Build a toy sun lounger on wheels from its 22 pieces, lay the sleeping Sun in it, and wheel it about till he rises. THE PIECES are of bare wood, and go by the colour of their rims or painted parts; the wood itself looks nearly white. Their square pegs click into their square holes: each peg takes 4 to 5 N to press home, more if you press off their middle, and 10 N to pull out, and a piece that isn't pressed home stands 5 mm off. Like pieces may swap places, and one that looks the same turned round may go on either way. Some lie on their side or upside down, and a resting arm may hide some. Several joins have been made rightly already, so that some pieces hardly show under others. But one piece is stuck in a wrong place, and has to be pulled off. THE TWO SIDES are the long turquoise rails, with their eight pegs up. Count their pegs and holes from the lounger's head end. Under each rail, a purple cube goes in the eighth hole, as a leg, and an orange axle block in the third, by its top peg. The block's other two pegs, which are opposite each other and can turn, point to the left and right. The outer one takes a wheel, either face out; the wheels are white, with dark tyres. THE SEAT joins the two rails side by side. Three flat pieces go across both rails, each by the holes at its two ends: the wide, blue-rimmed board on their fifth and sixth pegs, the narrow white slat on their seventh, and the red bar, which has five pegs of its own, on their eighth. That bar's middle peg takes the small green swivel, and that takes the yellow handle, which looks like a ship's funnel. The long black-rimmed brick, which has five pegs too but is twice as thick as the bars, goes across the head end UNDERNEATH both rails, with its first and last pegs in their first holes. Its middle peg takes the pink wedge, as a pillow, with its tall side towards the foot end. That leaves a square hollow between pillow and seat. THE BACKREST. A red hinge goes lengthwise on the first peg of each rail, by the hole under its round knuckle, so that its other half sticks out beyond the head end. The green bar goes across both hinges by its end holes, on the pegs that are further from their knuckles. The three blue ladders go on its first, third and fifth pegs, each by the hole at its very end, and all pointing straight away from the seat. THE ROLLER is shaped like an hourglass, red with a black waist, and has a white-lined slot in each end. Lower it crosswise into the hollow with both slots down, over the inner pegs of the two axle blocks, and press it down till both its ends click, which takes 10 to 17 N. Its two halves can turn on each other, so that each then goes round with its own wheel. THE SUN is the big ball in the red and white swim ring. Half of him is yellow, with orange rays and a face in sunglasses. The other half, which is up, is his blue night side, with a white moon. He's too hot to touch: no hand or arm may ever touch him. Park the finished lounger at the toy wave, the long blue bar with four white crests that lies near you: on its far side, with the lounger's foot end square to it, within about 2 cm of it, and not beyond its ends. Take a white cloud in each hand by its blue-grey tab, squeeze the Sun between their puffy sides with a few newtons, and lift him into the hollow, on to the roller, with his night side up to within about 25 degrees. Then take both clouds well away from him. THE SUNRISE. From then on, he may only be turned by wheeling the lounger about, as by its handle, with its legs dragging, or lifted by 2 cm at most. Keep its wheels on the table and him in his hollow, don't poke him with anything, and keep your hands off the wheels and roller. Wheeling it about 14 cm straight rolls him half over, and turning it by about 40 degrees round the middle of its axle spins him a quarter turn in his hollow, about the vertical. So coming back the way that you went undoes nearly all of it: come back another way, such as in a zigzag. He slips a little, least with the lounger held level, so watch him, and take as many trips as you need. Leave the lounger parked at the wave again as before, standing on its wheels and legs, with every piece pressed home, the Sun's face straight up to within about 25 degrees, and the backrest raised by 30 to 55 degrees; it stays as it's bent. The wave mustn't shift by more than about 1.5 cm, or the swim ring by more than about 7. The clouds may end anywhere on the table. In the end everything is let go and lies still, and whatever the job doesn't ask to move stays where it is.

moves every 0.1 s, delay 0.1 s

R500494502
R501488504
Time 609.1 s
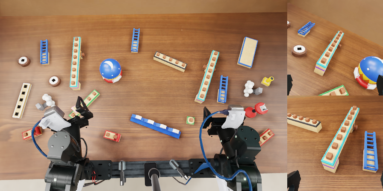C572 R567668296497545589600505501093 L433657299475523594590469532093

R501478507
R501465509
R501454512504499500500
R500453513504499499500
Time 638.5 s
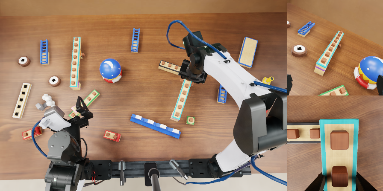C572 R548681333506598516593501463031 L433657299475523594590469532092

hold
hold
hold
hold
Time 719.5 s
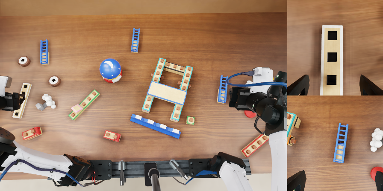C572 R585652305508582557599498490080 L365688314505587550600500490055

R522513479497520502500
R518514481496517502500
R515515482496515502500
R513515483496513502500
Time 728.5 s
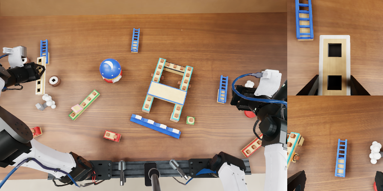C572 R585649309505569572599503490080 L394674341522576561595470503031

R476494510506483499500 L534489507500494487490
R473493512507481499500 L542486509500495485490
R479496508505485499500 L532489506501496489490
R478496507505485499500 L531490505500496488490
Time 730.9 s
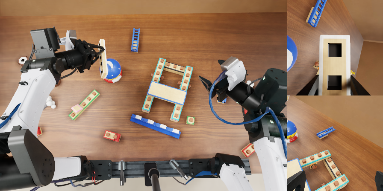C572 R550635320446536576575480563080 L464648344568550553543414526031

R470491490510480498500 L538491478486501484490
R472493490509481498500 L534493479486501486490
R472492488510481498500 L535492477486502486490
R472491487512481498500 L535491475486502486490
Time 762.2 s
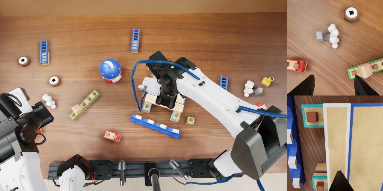C572 R520675306497600500532501595000 L410654290470582548584500554043

R501518495
R502519495498499499500
R502520494
R502520494497500498500
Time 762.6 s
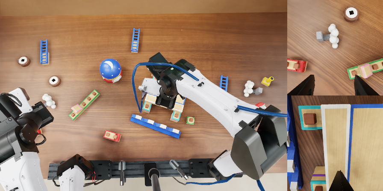C572 R520678306497600501532500595000 L410654290470582548584500554043

R502516494497500498500
R502514494497500498500
R502513494497500498500
R501512495497500498500
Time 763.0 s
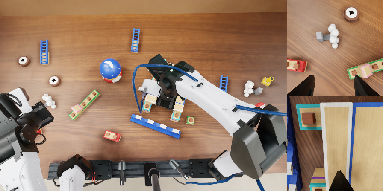C572 R520679306497600501532500595000 L410654290470582548584500554043

R501512495497500498500
R501512495497500498500
R502510495
R501505497
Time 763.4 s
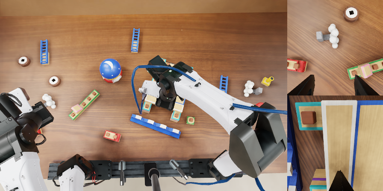C572 R521681305498600499531502595000 L410654290470582548584500554043

R501503499
R501503499
R501503499
R501502499
R501502499
R501502499
R500502499
R501502499
R500502499
R501502499
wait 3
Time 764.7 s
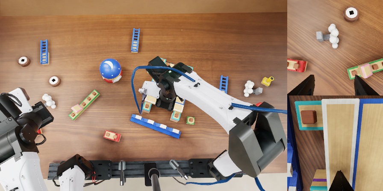C572 R521681305498600499532502595000 L410654290470582548584500554043

hold
R500504499
R501507499
R501506499
R501504499
R501503499
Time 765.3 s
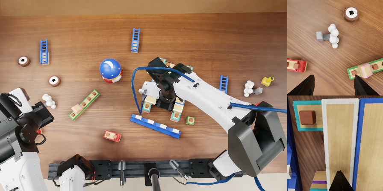C572 R521683305498600499532502595000 L410654290470582548584500554043

R501503499
R501503499
R501503499
R501503499
R501503499
R501503499
R501503499
R501503499
R501503499
R501503499
R501503499
R501493499
R502484499
R501475501
R498465505
R492467512506500504500
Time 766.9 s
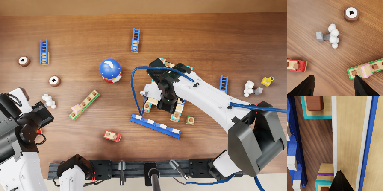C572 R523682301502600493532506595000 L410654290470582548584500554043

R490472515507500506500
R492477512507500505500
R492478512507500505500
R492478512507500505500
R492478512506500505500
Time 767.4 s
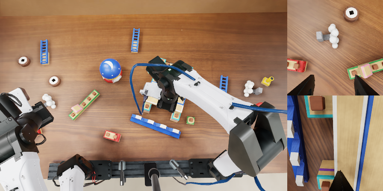C572 R522679302502600493532506595000 L410654290470582548584500554043

R494480510506500504500
R496484506505500503500
R498490503503500502500
R500495502
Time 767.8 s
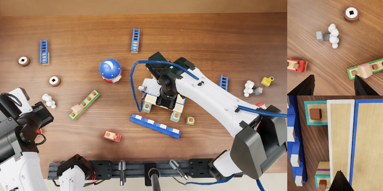C572 R521675304498600498532502595000 L410654290470582548584500554043

hold
hold
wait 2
R510496505500504500537
R520491510500509501537
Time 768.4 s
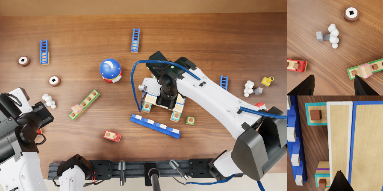C572 R521674304498600499532502595008 L410654290470582548584500554043

R531487514501515501521
R536485516502518502500
R530488513502516502500
R532490511502517501500
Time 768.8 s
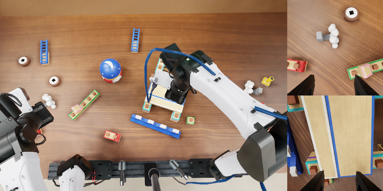C572 R530670309498600500546501589037 L410654290470582548584500554043

R535492509501518501500
R532493507501516501500
R534495504500517501500
R537496502500519501500
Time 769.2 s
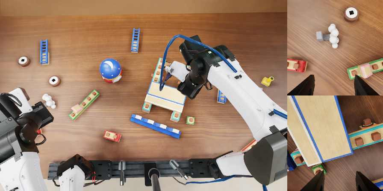C572 R541666312496600503561500579037 L410654290470582548584500554043

R532499500499516501500
R533501497499517501500
R536503494498518500500
R532505492497516500500
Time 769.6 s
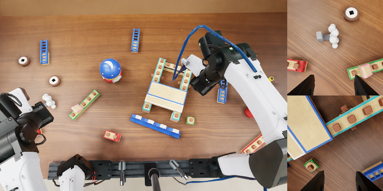C572 R552663315496600507575498567037 L410654290470582548584500554043

R533506489497517500500
R536507487497519501500
R531508488497517501500
R531508486498518501500
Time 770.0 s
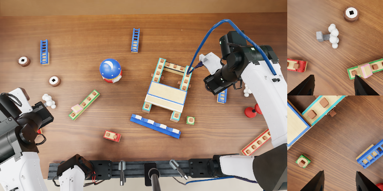C572 R564662314497600509586498551037 L410654290470582548584500554043

R533510483497519501500
R528510484497516501500
R528510484498517501500
R531511481498519501500
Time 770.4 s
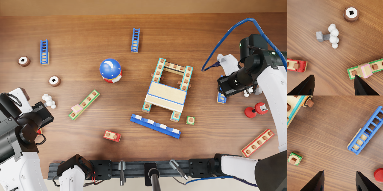C572 R574661311499600510594498534037 L410654290470582548584500554043

R525511484498516501500
R526511483499517501500
R530513481499519501500
R524512482498516502500
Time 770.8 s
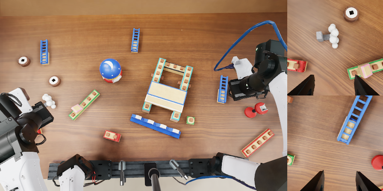C572 R584662307500599511599498516037 L410654290470582548584500554043

R523513480499517502500
R526515477499519502500
R520514480498515502500
R519515479499516502500
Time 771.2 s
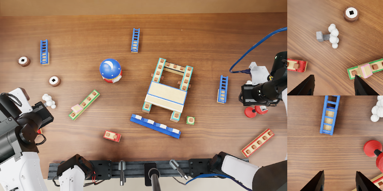C572 R593663302502599512600498497037 L410654290470582548584500554043

R522517475499519502500
R526519467499524502500
R526520466500525502500
R523521465500525502500
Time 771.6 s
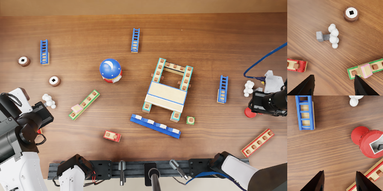C572 R602665294505599513597498475037 L410654290470582548584500554043

R521523464500525502500
R517524463500525502500
R515526462500525502500
R512527462500524503500
